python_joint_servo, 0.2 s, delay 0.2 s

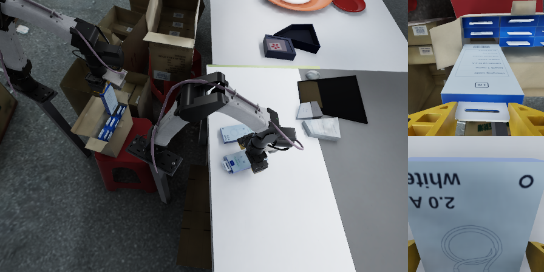R joints -64 117 80 -55 0 -23, 163 -638 29, -1 2 -100, -64 -77 -1, 86. L joints -67 108 80 -66 0 11, 134 8 80, -1 6 -100, -98 -22 0, 40. Camera -275 -604 865, 46 17 -87, 47 -88 7
right.servo_j([-1.110, 2.035, 1.404, -0.964, 0.008, -0.409])
right.gripper.move(0.086)
left.servo_j([-1.163, 1.877, 1.391, -1.145, -0.002, 0.195])
left.gripper.move(0.040)

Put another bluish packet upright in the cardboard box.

right.servo_j([-1.107, 2.014, 1.394, -0.960, 0.008, -0.418])
right.gripper.move(0.087)
left.servo_j([-1.158, 1.884, 1.349, -1.098, -0.002, 0.191])
left.gripper.move(0.035)
